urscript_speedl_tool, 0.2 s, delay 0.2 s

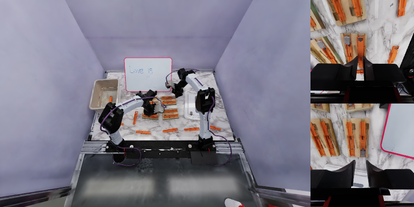R 176 880 589, -46 89 -7, -8 4 100, 38. L -43 901 413, 38 92 -5, -11 -1 -99, 18. Camera 957, 0 87 49, 100 0 0

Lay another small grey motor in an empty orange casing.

speedl(in_tool([-0.227, -0.135, -0.091, 0.02, -0.21, -0.06]), a=5) # right
rq_move(125) # right
speedl(in_tool([-0.003, -0.002, 0.001, 0.01, -0.01, -0.01]), a=5) # left
rq_move(255) # left
